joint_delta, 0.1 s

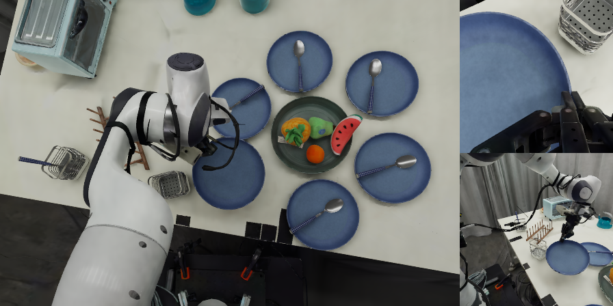R joints 0 22 -4 -105 11 103 25, 522 9 142, -41 17 -90, 54 84 -8, 4. Camera 421 -205 926, 13 15 -98, -2 -99 -15

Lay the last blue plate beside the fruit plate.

R502524491515465465516496
